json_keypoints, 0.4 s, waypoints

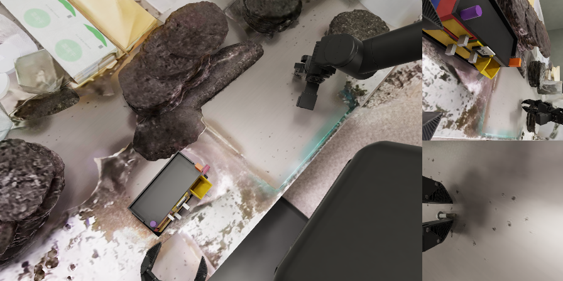R 332 -534 21, 18 -35 -92, 89 46 0, 25. L 227 118 100, 40 -81 -43, -90 -44 0, 108. Camera 178 68 946, 22 -23 -95, -72 -69 0
{"right": {"points": [311.0, -491.3, 131.4, 312.4, -543.9, 21.2, 352.1, -523.4, 21.0]}, "left": {"points": [178.6, 215.5, 150.7, 169.4, 89.8, 99.8, 284.1, 146.6, 99.5]}}

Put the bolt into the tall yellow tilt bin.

{"right": {"points": [311.6, -492.7, 127.3, 324.3, -539.1, 16.9, 342.0, -529.7, 16.8]}, "left": {"points": [178.9, 215.7, 150.7, 169.7, 90.0, 99.7, 284.3, 146.7, 99.5]}}
